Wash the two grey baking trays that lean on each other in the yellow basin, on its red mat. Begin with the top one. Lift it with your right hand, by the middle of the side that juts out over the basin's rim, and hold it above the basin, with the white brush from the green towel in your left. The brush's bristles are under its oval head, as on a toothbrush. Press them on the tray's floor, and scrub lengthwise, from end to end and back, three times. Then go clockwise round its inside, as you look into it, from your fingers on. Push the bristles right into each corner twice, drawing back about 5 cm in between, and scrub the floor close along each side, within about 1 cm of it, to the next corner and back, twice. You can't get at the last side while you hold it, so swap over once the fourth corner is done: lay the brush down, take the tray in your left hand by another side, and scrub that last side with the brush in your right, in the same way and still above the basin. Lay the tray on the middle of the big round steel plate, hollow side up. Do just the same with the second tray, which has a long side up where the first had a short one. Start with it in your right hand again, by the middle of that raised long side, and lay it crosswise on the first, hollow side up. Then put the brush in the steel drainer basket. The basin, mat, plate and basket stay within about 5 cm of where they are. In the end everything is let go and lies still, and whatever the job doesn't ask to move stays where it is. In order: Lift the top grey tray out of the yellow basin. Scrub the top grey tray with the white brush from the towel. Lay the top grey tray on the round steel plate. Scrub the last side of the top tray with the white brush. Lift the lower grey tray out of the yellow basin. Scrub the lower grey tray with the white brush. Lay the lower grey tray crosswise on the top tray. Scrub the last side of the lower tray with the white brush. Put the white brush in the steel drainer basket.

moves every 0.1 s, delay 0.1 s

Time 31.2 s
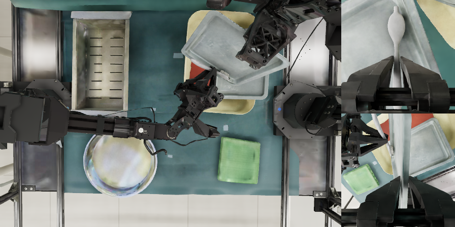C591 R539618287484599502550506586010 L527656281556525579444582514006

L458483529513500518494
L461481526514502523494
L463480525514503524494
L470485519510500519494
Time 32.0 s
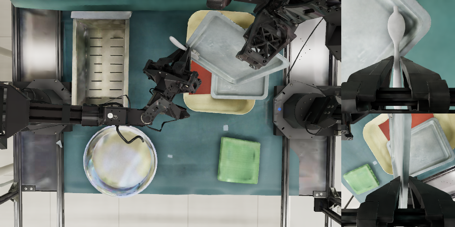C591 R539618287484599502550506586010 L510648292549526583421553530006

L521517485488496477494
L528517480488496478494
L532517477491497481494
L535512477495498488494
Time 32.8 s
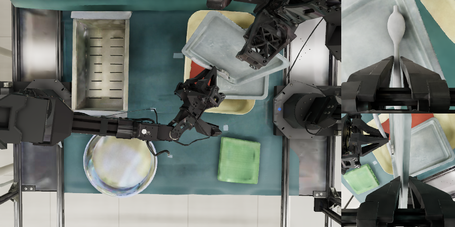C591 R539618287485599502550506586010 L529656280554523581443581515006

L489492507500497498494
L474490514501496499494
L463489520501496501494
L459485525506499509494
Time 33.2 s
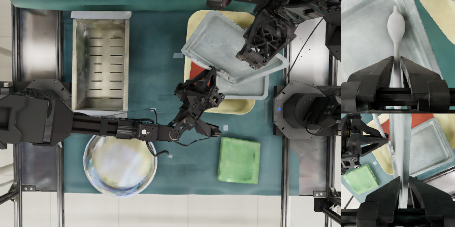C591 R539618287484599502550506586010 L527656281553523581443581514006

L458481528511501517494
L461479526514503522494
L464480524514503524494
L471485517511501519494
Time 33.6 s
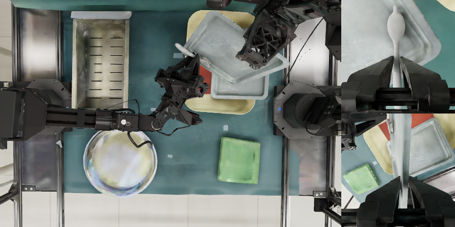C591 R539618287484599502550506586010 L515651289550524583428564526006

L477489512508498514494
L492498502502499503494
L505505495497500494494
L514510489491498483494
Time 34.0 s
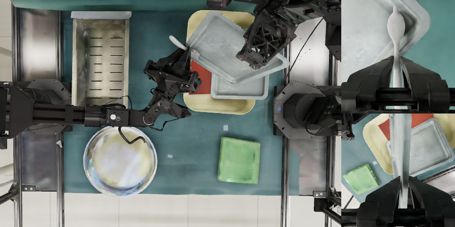C591 R539618287484599502550506586010 L510648292548524585421553530006

L521516484488496477494
L528517479488497477494
L533517476491498480494
L535512477495499488494
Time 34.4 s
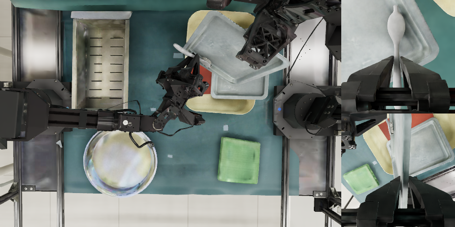C591 R539618287485599502550506586010 L517653287550523584437575517006

L536508478498499494494
L530506483499500497494
L525505488499501498494
L510490489503502504494
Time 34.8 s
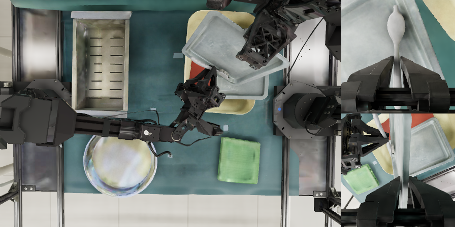C591 R539618287485599502550506586010 L529657280552521583443581514006

L497476487507503509494
L487464493513504520494
L482451498518504528494
L482446507522505535494
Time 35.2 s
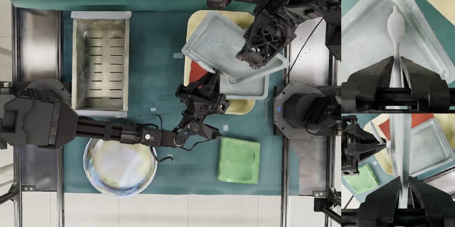C591 R539618287484599502550506586010 L529652278551522583429565527006

L483446513524507539494
L488460513524509541494
L490472514523509541494
L494487512519507535494
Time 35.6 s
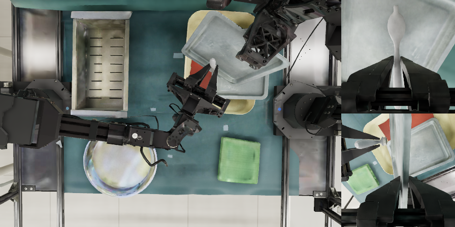C591 R539618287484599502550506586010 L526640280549523584413509548006

L496494509515506529494
L497494506509503516494
L497494504504501506494
L498493503
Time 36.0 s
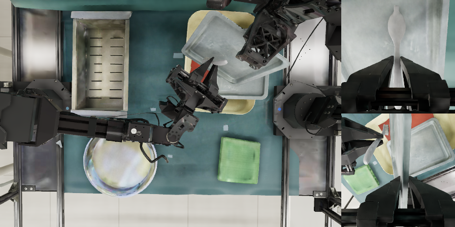C591 R539618287484599502550506586010 L525639282547524585419473553006

L498493503
L498493503
L497495503
L498495502
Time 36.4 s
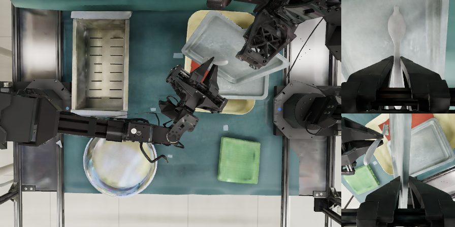C591 R539618287484599502550506586010 L525639282547524585420472553006

L498494502
L498495501
L499496500
hold
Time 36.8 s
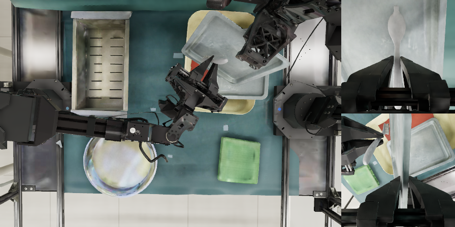C591 R539618287484599502550506586010 L525638283547523585420473553006

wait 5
L502510505500500501494
L505520510501499502494
L505514513502500500494
L505507513503501499494
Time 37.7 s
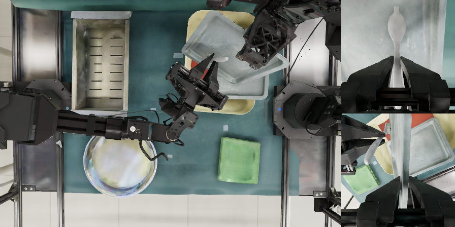C591 R539618287484599502550506586010 L525638284547522585419473552006

L498507509
L492511506501500500494
L480518511
L473524516499497501494
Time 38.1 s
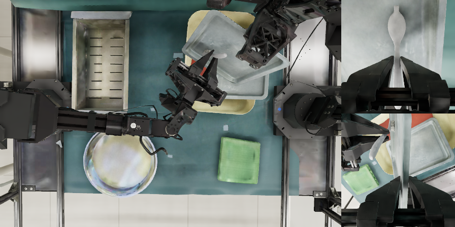C591 R539618287485599503551506586010 L524639287549519585419473553006

L474526516500496503494
L478524513501495504494
L494516504501498503494
L507507496501502502494
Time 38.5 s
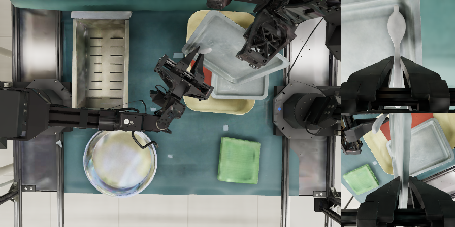C591 R539618287484599502551506586010 L517645290546520587418472550006

L520497492501503501494
L529490488502503501494
L528490488501504500494
L524493489500505499494
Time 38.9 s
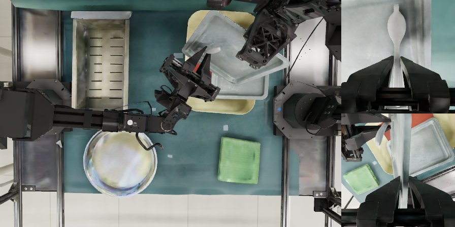C591 R539618287484599502551506586010 L522641289548518586419472551006

L507501497499501499494
L493508503499498500494
L482520508499496501494
L474526511499496502494
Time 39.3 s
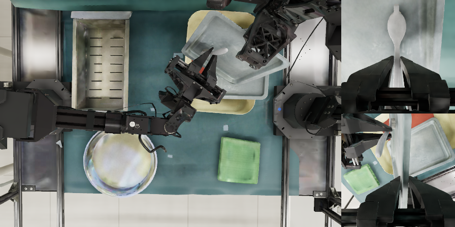C591 R539618287484599502550506586010 L524639288549518585419473552006

L476525511500498502494
L481523509501501503494
L485512497498500497494
L486503487496499492494
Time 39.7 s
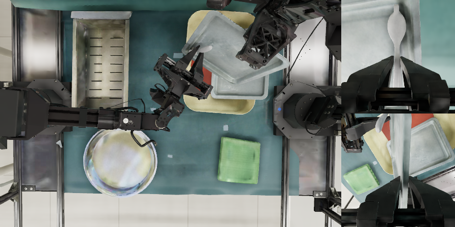C591 R539618287484599502551506586010 L517645291547518586418473551006

L483498485490496483494
L482497485486495476494
L484500495482494469494
L486503504480493465494
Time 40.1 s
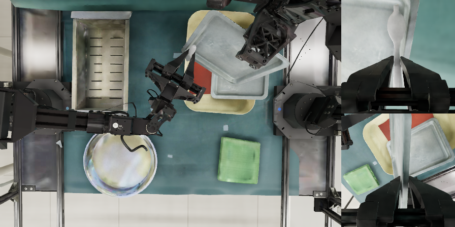C591 R539618287484599502551506586010 L511643288547518586412502548006

L486508507478492460494
L485510507476491456494
L485516506474489453494
L485521504473489451494
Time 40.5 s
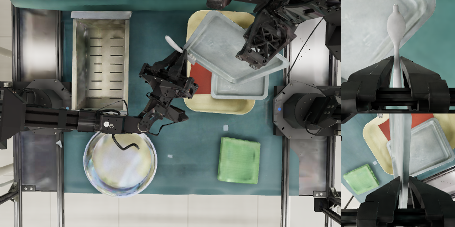C591 R539618287484599502551506586010 L507643289547517586425560529006

L488532501472489450495
L491540498470489450494
L495543495470488449494
L498546493469488449494
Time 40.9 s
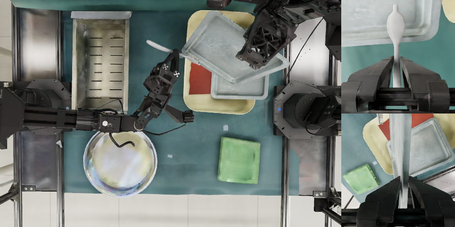C591 R539618287484599502551506586010 L503650290546518587481598490006

L505543489470489448495
L510539486470490447495
L514536483471490448495
L516535483472490450494
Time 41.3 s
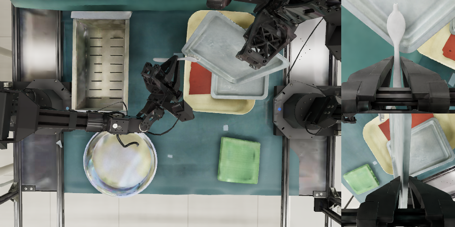C591 R539618287484599502551506586010 L504660288546519586551574456006

L517529484473490452494
L518524484474490454494
L518518485476491457495
L517516486477491459495
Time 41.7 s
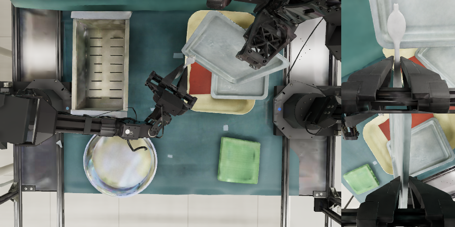C591 R539618287484599502551506586010 L510667283547519586586511450006

L516509493479492463495
L517506497480493466495
L515501501483495472495
L513500502486496476494
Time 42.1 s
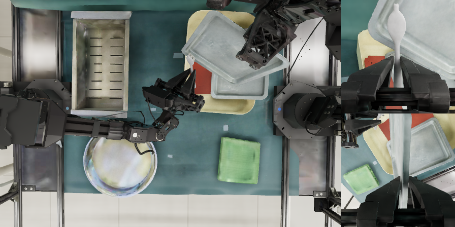C591 R539618287484599502551506586010 L516666281549519585582456463006

L508503503492497487494
L504508502497498496495
L502511501
L500512500
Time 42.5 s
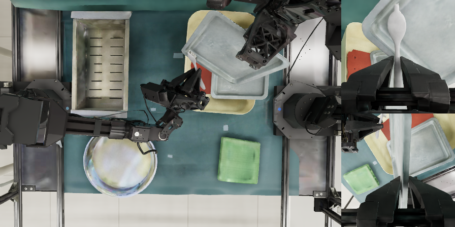C591 R539618287484599502551506586010 L518663281550519585573439471006

L500512500
L500512500
L500509500
L500504500
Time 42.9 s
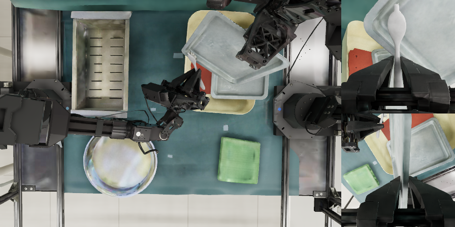C591 R539618287484599502551506586010 L518666281549519585574439471006

L500502500
hold
hold
L499498504497502501495
L498495508495504503495
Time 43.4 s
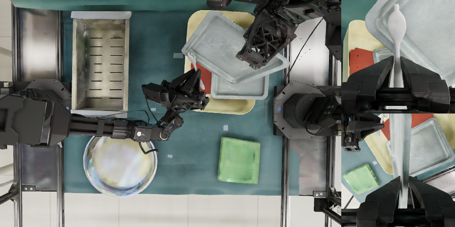C591 R539618287484599502551506586010 L519667281549520585574440471006

L501493510492505503494
L504491510491505501495
L502487506495504504494
L499477504499502506495
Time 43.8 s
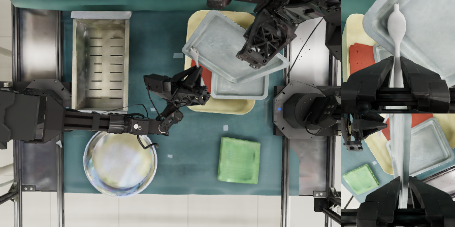C591 R539618287485599503551505586010 L520667283552529580576441472006

L498460509506502512495
L497447514510503517495
L497433516511503516494
L499425516510503513494
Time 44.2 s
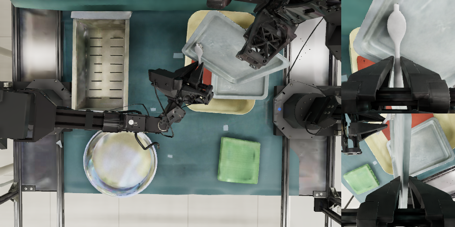C591 R539618287485599502551506586010 L520657285550532580584460464006

L504427514506501507494
L509432510503501502494
L508443507501502497494
L506450506500502495494
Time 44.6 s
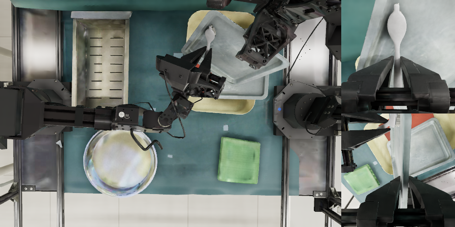C591 R539618287484599502551506586010 L522635289549531581587473458006

L501477501498502495495
L496498496496501496495
L492528495495500498494
L490549493496499500494
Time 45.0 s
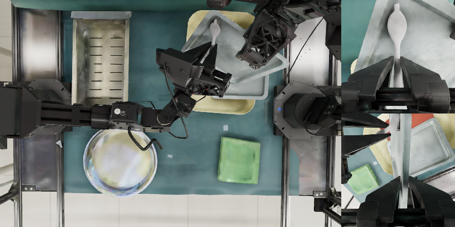C591 R539618287484599502551506586010 L523631289550532580586469459006

L491563490493499494494
L493568488491498489494
L495567488489498486494
L496563488490498486494
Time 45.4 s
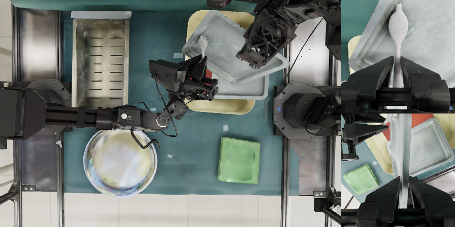C591 R539618287484599503551506586010 L521652286551535579583454467006

L496549490491499489494
L496537492492499493494
L497505499499501500494
L499481504506503505494
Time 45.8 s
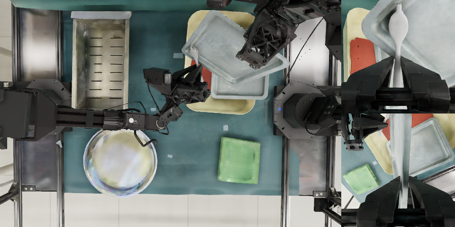C591 R539618287485599502551506586010 L519666284553536577576440476006

L499461508511504513494
L499445510512505517494
L499432513511504516494
L500426514509503513494
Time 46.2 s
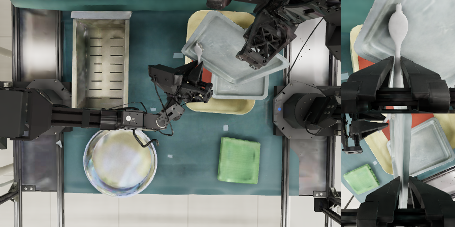C591 R539618287484599502551506586010 L520657286551537578584460464006

L505429512506502507494
L510435509502501502494
L510444506500502497494
L508452504500503495494
